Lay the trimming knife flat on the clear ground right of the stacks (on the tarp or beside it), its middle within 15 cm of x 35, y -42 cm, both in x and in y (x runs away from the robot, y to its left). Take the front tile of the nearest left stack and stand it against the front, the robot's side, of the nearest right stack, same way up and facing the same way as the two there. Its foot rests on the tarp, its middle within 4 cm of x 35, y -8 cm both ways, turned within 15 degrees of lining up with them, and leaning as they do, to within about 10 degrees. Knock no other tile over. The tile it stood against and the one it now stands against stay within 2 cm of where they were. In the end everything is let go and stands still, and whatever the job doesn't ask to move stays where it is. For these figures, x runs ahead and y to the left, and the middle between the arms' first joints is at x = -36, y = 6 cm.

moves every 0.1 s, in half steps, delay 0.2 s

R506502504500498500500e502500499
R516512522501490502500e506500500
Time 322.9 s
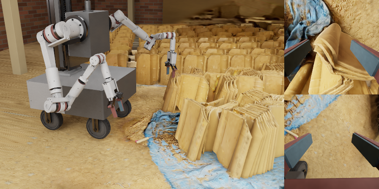C520 R467659597528595490467499406079e390649609 L553661784496600500460498591078e520598860

R539516541502482499500e513498500
R558524564502474499500e522498501
R567532584503468501500e530496500
R574538603504464500500e536494500
R575544617504460500500e540494498
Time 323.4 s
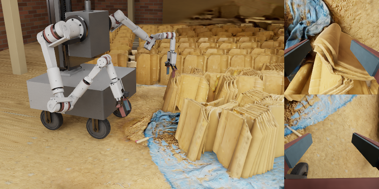C520 R480663609532595496484501401079e395648609 L553661784496600500460498591078e520598860

R572552631503456501500e544490497
R561562637501456504500e545488496
R547572638501458504500e547486495
R535580634500460506500e547484493
R519588621498462507500e551482494
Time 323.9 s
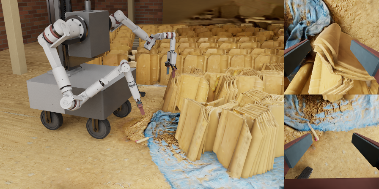C520 R501677645531594512524505403079e407645609 L553661784496600500460498591078e520598860

R508594604496466508500e548480493
R498600582495470510500e550476492
R492600560493474509500e546476492
R488598536490478508500e543476490
R489594517490482508500e539476490
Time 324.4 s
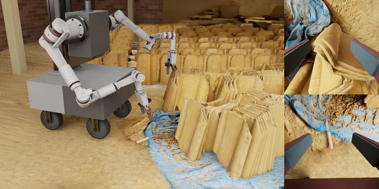C520 R506700673521596518552505415079e420640607 L553661784496600500460498591078e520598860

R490586497489486506500e535478491
R491572486489490506500e529480492
R491560482491494505500e524482495
R493544481492496503500e516488496
R492528484494498502500e508494497
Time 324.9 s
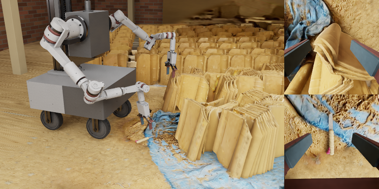C520 R506720675516598513562501421079e429634605 L553661784496600500460498591078e520598860

R492514490e502498499
R492510495
R492508495
R492508495
R492508495
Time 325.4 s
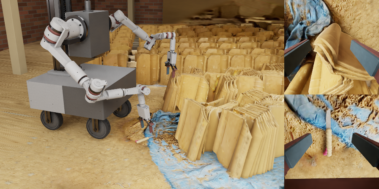C520 R506723673515598511563499422079e430633605 L553661784496600500460498591078e520598860

R490506495
R495504498
R497504499
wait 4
R495510498500500500473
R489522500500502500473
R487526500501502502481e468530524
R487526499e462536529
R484526502500504500500
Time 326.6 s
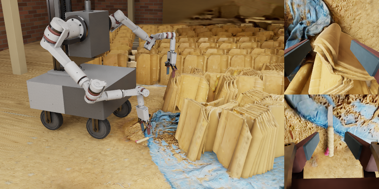C520 R503727672514598511563499422050e428635606 L553661784496600500460498591078e520598860

R486520503
R494522502500500500488e474524529
R501526502501500502488e471528538
R496528508503502501492
R500520504
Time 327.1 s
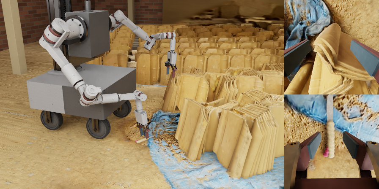C520 R501734672514598510562499421040e421641612 L553661784496600500460498591078e520598860

R499514503e483516530
R501514502e479520535
R498508505501502502461
R497502503501500502461
R501500502500500500474
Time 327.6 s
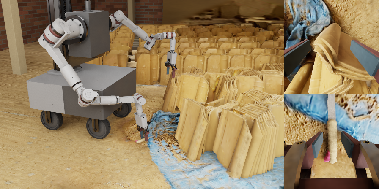C520 R501738673514598511561500421027e417645618 L553661784496600500460498591078e520598860

R500500500500500500483
R500500500500500500482
R500500500500500500482
R499488498
R499476496
R500472494
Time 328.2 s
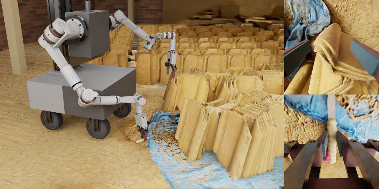C520 R501737673514598510562499421019e417645618 L553661784496600500460498591078e520598860

R500472494e489506504
R499474496e488508507
R498474501
R499474496
R500478496
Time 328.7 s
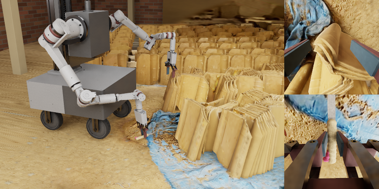C520 R501730672514598511562500421019e415645618 L553661784496600500460498591078e520598860

R501488497
hold
hold
hold
R507506474498506501490e502496489
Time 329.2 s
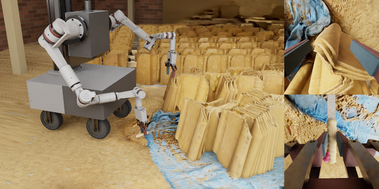C520 R501727672514598510562499421019e416644614 L553661784496600500460498591078e520598860

R528522398498520505490e511482460
R553530303496536508490e522464426
R567520226494552507490e527446400
R568498181495564504490e526434390
R558472165497568497490e518426393
R541450189499564492490e509428403
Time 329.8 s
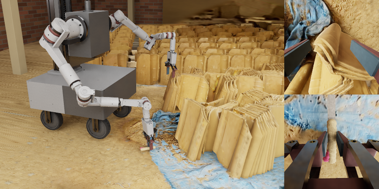C520 R514732617511599503527500404018e420635598 L553661784496600500460498591078e520598860

R521446249499554492490e505440426
R507462344500534494490e501462457
R503482444499512496490e498486484
R500496489
hold
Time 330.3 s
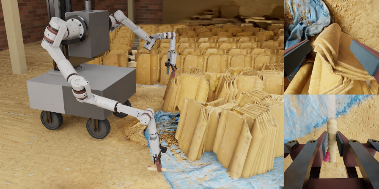C520 R520721562518598497487500401019e422622580 L553661784496600500460498591078e520598860

hold
hold
R498512501
R500524500
R498528501
R499524503
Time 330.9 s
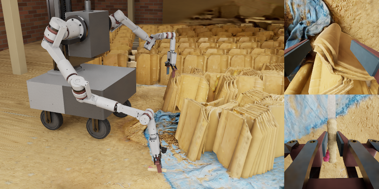C520 R520723562518598497487499401019e422622581 L553661784496600500460498591078e520598860

R500520500
R500518500
R501518502
R501514502
R498512501
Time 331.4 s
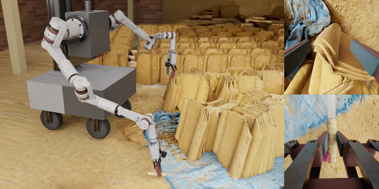C520 R520729563518598497487500401019e424623584 L553661784496600500460498591078e520598860

R500512500
R500512500
R500510500
R500510500
R501508502
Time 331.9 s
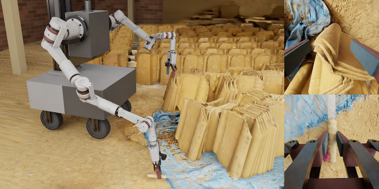C520 R520732563518598497487500401018e425624586 L553661784496600500460498591078e520598860

R501506502
R500508500e507506514
R500508500e507506514
R501506504
R501504502
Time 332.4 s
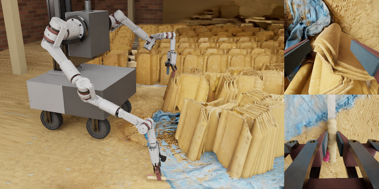C520 R519735562518598497487499401019e426625588 L553661784496600500460498591078e520598860

R500504500
R500504500
R500504500
R500506500
hold
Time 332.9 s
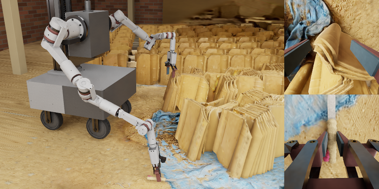C520 R519736563518598497487499401019e427625589 L553661784496600500460498591078e520598860

hold
R500504500
R500506500
R501504502
R501504502
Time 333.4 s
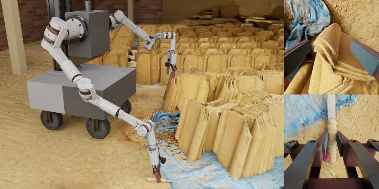C520 R519737563518598497487499401019e427625589 L553661784496600500460498591078e520598860

hold
hold
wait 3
R500500500500500500524
R500500500500500500524
R500500500500500500520
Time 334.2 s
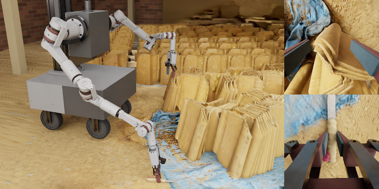C520 R519738563518598497487499401020e428625590 L553661784496600500460498591078e520598860

R500500500500500500505
hold
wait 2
R497488499
R496476501
R496474501
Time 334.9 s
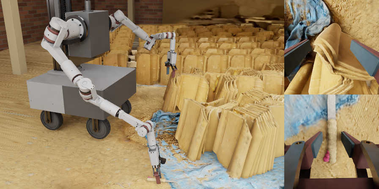C520 R520737564518598497488499401041e427625589 L553661784496600500460498591078e520598860

R495474498
R496472500
R496480500
R492482501
R486478503
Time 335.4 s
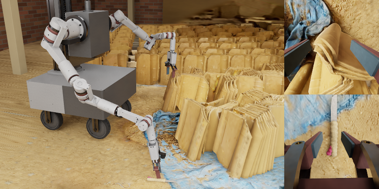C520 R519730564518598497488500401041e422625585 L553661784496600500460498591078e520598860

R484478504
R484478504
R484478504
R488482502
R494492500
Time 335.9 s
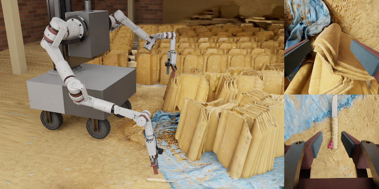C520 R515724566518598498487500401041e417625581 L553661784496600500460498591078e520598860

hold
hold
hold
L503494508490490502493
L505490513480478503493
L508490521477474502489
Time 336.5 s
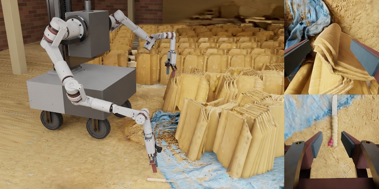C520 R514723566518598497488500401041e415625580 L554660783496600496457502590076e518597864

L506490521477476502492
L504490522478476504489
L504490522478476504492
L506492523478476504489
L506494523478476504492e453466562
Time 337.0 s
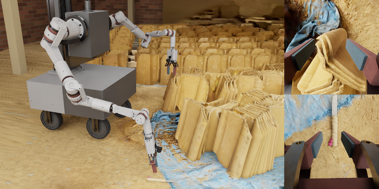C520 R514723566518598497487500401041e415625580 L556657788497596473437519575059e508594879

L505496524478476504488e449462559
L505498526478476504492
L504502522478476504492
L503506525480476503500
L502508523481478505500
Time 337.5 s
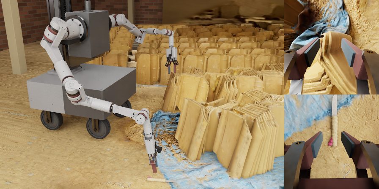C520 R514723566518598497487500401041e415625580 L558655792503587451421532552044e494588893

L501510521481480505500
L501508515488486502500
L498510511491488503500
L502506510486486503500
L502508510488486502500
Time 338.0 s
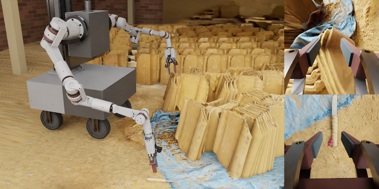C520 R514723566518598497487500401041e415625580 L559656796510578439413537533042e482589900

L501508508490490502500
L501506508490492502495
L503506508492490501495
L502506506492490501500
L500506504492492501500
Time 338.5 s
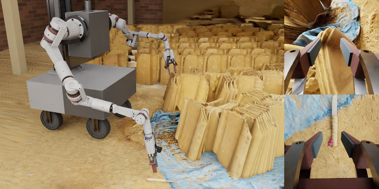C520 R514723566518598497487500401041e415625580 L559657799516572432410538520038e473596900

L500504504494494502500
L500504504494494502500
L501504504494496500500
L501504504496496501500
L501502504496494501500
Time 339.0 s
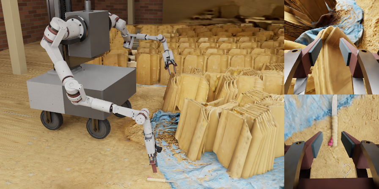C520 R514723566518598497487500401041e415625580 L560659800519568429409539512038e468601899

L501502504496496500500
L501504504494496500500
L501502504494494502500
L500502504496494501500
L501504502496496500500
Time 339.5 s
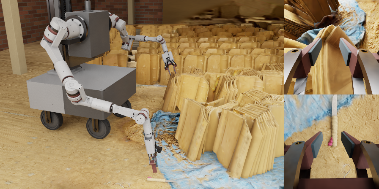C520 R514723566518598497487500401041e415625580 L560659801522565427408538506038e464604898

L501504502496496500500
L501502504496496501500
L500502504494494502500
hold
hold
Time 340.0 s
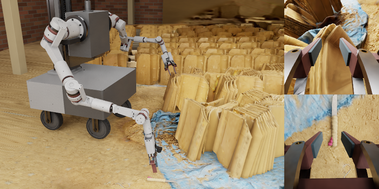C520 R514723566518598497487500401041e415625580 L561660802525562425407538500038e461606898

hold
hold
Le509474514
Le516448526
L499504503e520440527
L498504501e525434527
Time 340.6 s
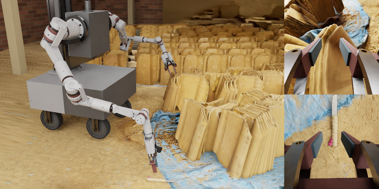C520 R514723566518598497487500401041e415625580 L561659802526561425408538499038e461603900

Le529426526
Le534420524
Le538414522
Le543410518
L501504497e543414512
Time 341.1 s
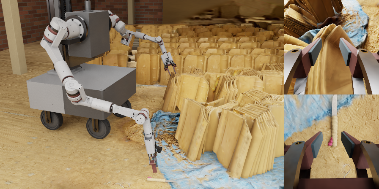C520 R514723566518598497487500401041e415625580 L560660802525561425407538499038e465590905

L501504497
L500502496
L504498494
L503500497
hold
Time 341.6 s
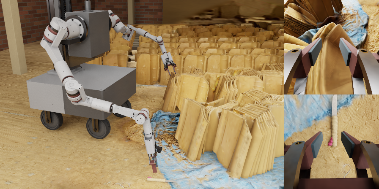C520 R514723566518598497487500401041e415625580 L560660802525561425407537499038e469581907

hold
hold
hold
hold
hold
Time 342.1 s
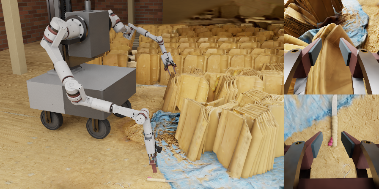C520 R514723566518598497487500401041e415625580 L560660802525561425407537499038e471579907

hold
L502512499500502500500
L506522498500504500500
L506520498500504500500
L504516499
L502516499
